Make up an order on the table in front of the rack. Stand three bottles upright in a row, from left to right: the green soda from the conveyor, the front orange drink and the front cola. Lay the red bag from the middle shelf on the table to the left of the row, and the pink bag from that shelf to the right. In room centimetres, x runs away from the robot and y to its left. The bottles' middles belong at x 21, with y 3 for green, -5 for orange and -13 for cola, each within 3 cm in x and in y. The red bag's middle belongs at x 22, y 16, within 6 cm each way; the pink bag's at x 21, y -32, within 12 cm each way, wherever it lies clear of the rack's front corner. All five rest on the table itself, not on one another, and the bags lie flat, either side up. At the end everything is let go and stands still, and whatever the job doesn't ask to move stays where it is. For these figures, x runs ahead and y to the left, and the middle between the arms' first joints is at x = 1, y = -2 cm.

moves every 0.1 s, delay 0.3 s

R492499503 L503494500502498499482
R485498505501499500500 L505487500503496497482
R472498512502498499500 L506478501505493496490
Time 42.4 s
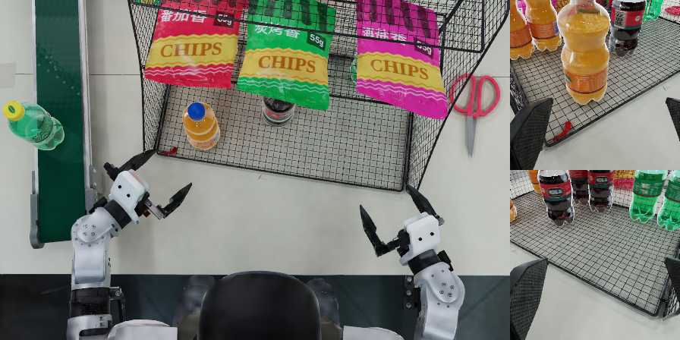C577 R560724287462524589592504538084e563707204 L469728302568525569571499430084e444711224

R466499517502497499500 L505472503507490494500
R470501515501497499500 L503476503506491495500
R471504516 L501479503505491496500
R470506520500498500500 L499480504505490496500
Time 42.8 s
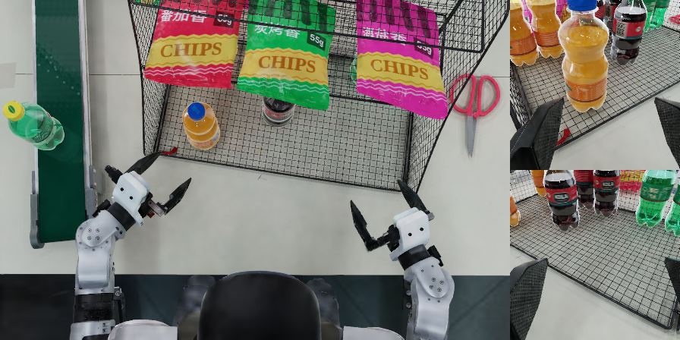C577 R553723291461522589592504539084e561709206 L471723302563520575576500436067e445712221

R467506523 L499481504505490496500
R468510524499497500500 L500483503505491497500
R469512524498497499500 L500487501504493497500
R471512523498498499500 L501490500503494498500
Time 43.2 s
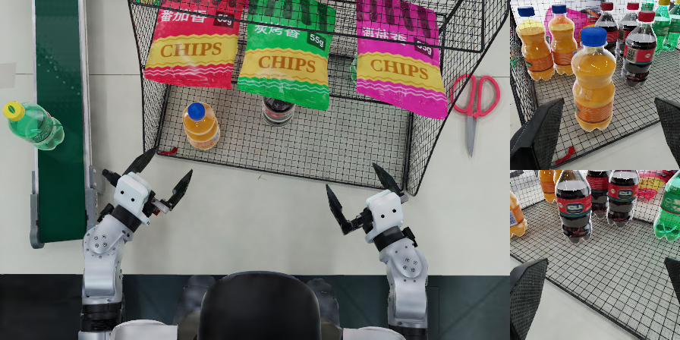C577 R544724297459521589591504541084e560713212 L471717303556513582583500444067e447713219

R479509514 L501493500502496499500
R482507511499498500500 L502497500
R483505511 L502500500
R483503512 L502501499
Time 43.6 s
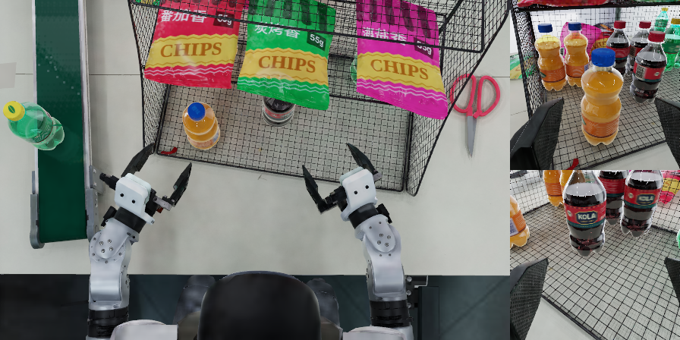C577 R535727306457522588590504543084e557716221 L471713304548507587587499451067e450713217

R485502510
R487501508
R489500506 L502500499
R489499506 L502500499
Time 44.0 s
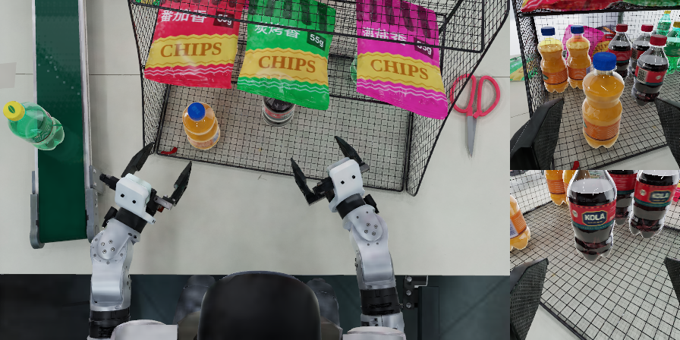C577 R530729309456523587590505544084e555718225 L471712304547507588588499453067e450714217

R489497506
R488497506
R489498506
R491499504
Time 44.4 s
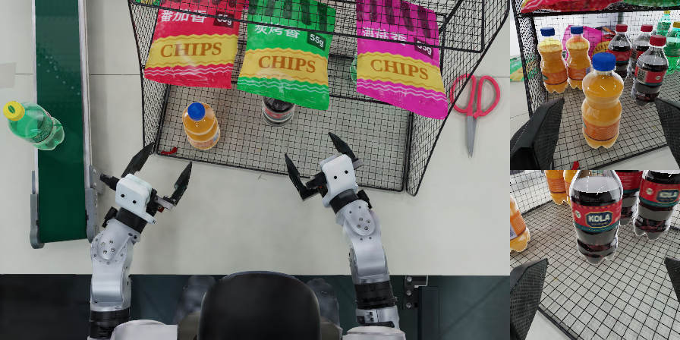C577 R528730311457523587590505543084e553718227 L471712304547507588588499452067e450714217

R493498503
R495496501
R495495501502498500500
R495495501502498500500
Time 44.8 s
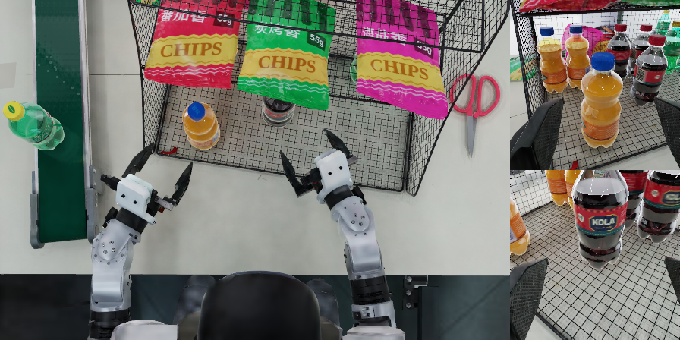C577 R526730313457523587590505543084e552718229 L471712304548507588588499452067e450714217

R495495502
R496496502
R496496502
R495496501
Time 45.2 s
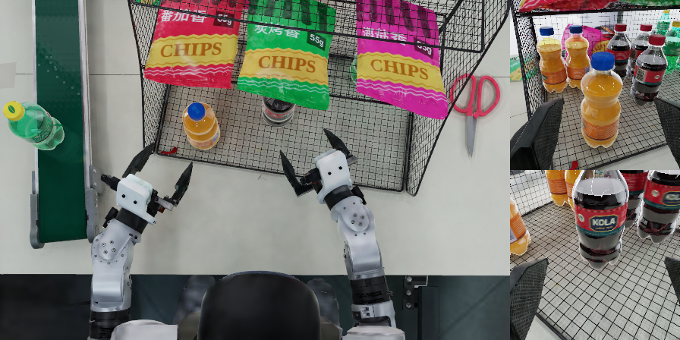C577 R526730313457523587590505543084e552718229 L471712304548507588588499452067e450714217

R496495501
R496495501
R496495501
R496496501
R491496509 L503500507
R487497516 L506500514
R481499526 L511500524
R478501530 L513502529
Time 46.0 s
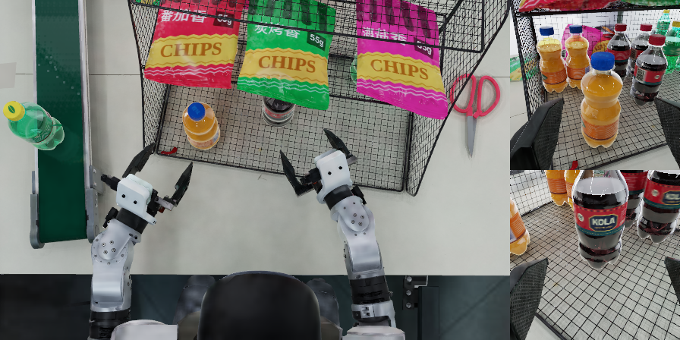C577 R526730313457523587590505543084e552718230 L471712304548507588588499452067e450714218

R478505532 L514504531
R478507530 L514506530
R479508529 L514507529
R480506527 L513506526
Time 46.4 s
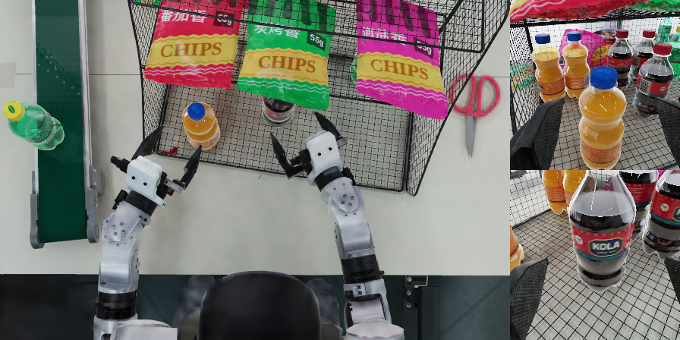C577 R521730322456522587590505544084e549718238 L475711312548506588588500452067e451716225

R485504520 L509505519
R488501516 L507503515
R488499514 L507501514
R490497511 L506499510
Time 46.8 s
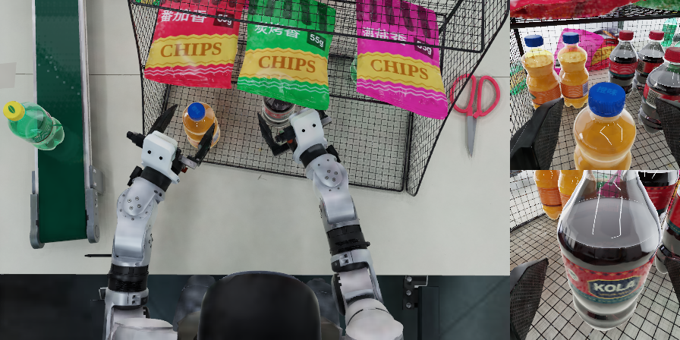C577 R516733332456523587590505544084e545715249 L480713321548507588588499452067e454716235

R492496506502498499461 L503498506501501500460
R494493503503498499461 L502497503501501500460
R493490504503498499475 L502496502501501500462
R493490504503498499485 L502495502501500500481
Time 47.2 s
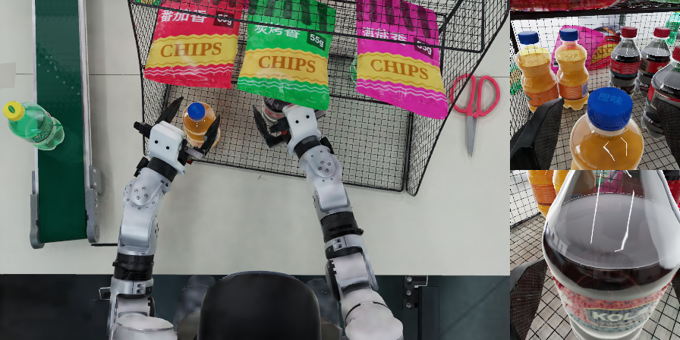C577 R514736336456524587590506544078e542712254 L482714324547508588588498453060e455716238

R493490504503498499485 L502495502501501500487
R493490504503498500485 L502495502501501500487
R493490503503498500490 L502495502502501500487
R493484503503498500490 L502488502
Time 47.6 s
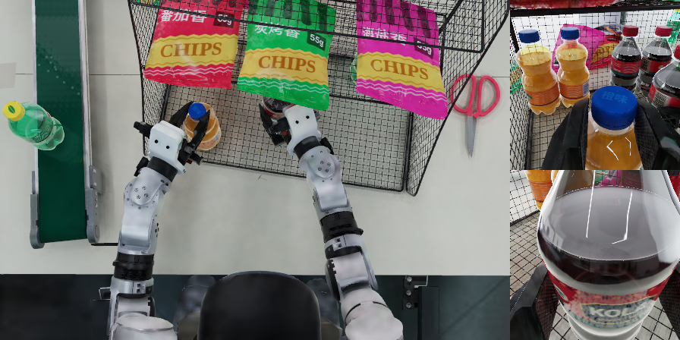C577 R514736336457524587590505543061e542712254 L482714325547509588588498453029e455716238

R493478503503498499490 L502482502
R493474503503498500490 L502477502
R493471505505498500490 L501473503503501499490
R492473506506498500490 L502474503505501499490
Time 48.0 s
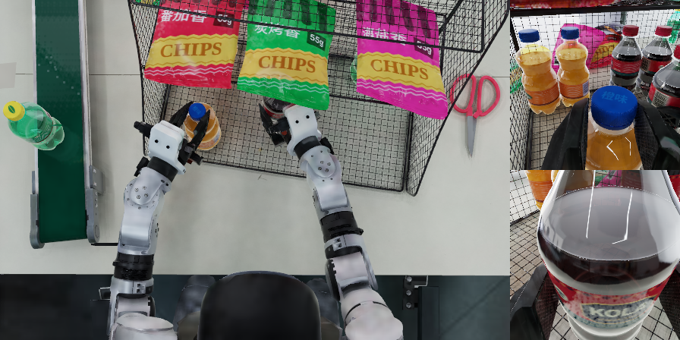C577 R514736335457526586590506543061e542712254 L482714325547510588588498453029e455716239

R492477506506498500490 L502479503505501499490
R492481505506498500490 L502484503505501499490
R492481505506498500490 L502485503505501499490
R492480505507498501490 L502484503505501499490
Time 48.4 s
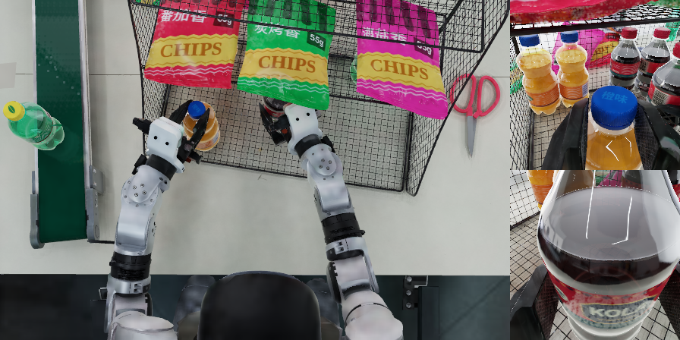C577 R514734335457528586590506543061e543713253 L482712324547512587588498453028e454716239

R492481505506498501490 L502484503505501499490
R492481505506497501490 L502484503505501499490
R492481505506497501490 L502484503506501499490
R492481505506498501490 L501484503506501499490
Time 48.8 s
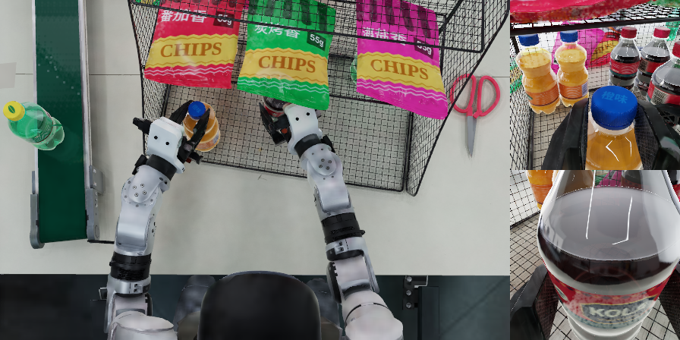C577 R514734335457528586590506543061e543713253 L482712324547513587588498453028e454716239

R492481505506498501490 L501486503505501499490
R492481505506498501490 L501489502504500499490
R492481505506498501490 L501490502503500499490
R492481505506498501490 L501490502503501499490
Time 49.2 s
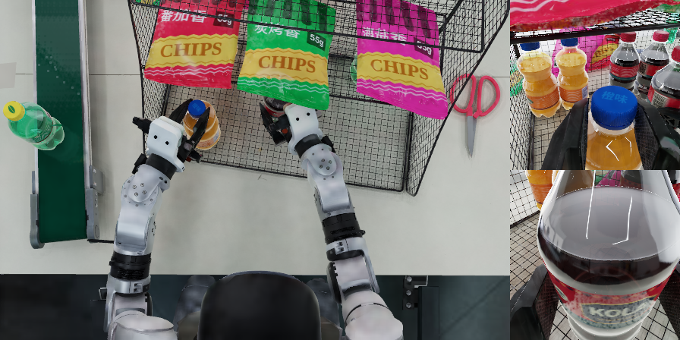C577 R514734335457528586590506543061e543713253 L482710325547511587588499453028e454716240

R492481505506498501490 L502491502503501499490
R492481505506498501490 L501491502503501499490
R491481505506498501490 L501491502503500499490
R492483504506498501490 L501491502503501499490
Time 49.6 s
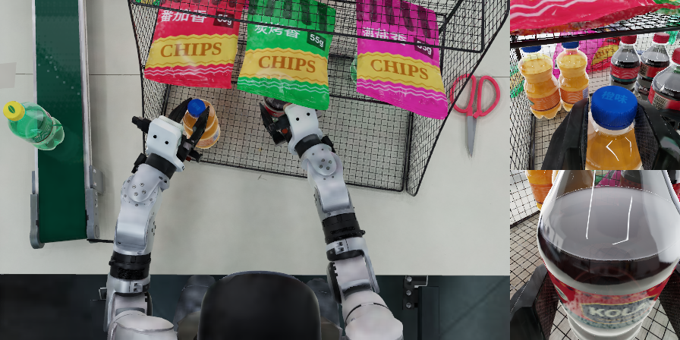C577 R514734335457528586590506543061e543713253 L482710325547511588588499453028e454716240

R495487503504498500490 L501491502503501499490
R496491502503498500490 L502491502503501499490
R496492502 L501491502503500499490
R496493502 L501491502503500499490
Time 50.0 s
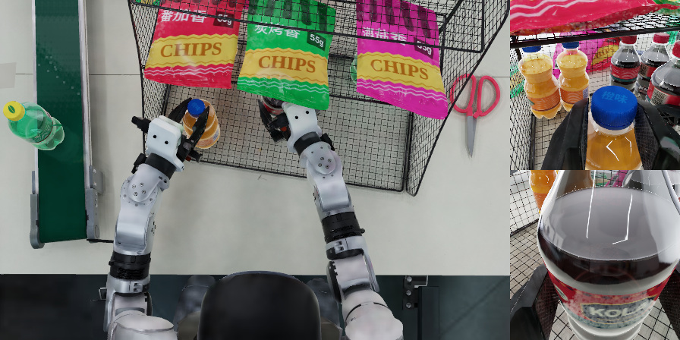C577 R514731336457525587590504544061e543713253 L482710325547511588588499453028e454716240

R497493502 L501491502503501499490
R497493503 L502491502503501499490
R497493503 L502491502503501499490
R497493502 L502492502503500499490
R497494502 L502491502503500499490
R497494502 L502491502503501499490
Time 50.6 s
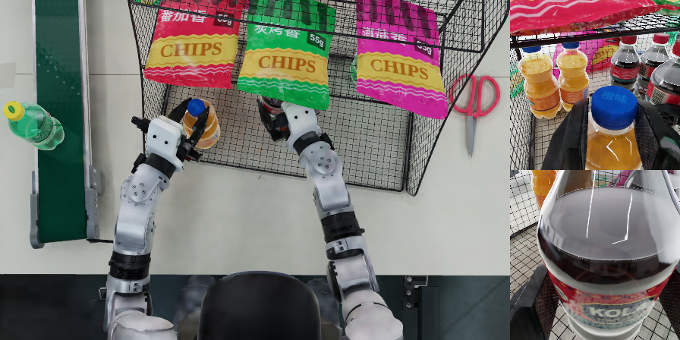C577 R513731336456524587590504544061e543713253 L482710325547511588588498453028e454716240

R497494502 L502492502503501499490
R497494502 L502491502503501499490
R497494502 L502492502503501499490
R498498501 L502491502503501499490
